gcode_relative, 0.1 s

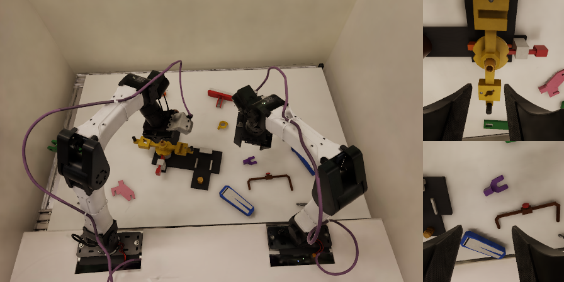R 281 -166 146, 32 -6 -94, -21 -98 -1, 63. L 329 144 146, -6 -25 -97, -98 21 1, 41. Camera -169 -24 945, 51 -1 -86, -4 -100 -1

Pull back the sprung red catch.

T1 G91 G1 X0.0 Y0.0 Z0.0 A0.0 B0.0 C0.0 S63.4
T2 G91 G1 X0.0 Y0.0 Z0.0 A0.0 B0.0 C0.0 S41.3
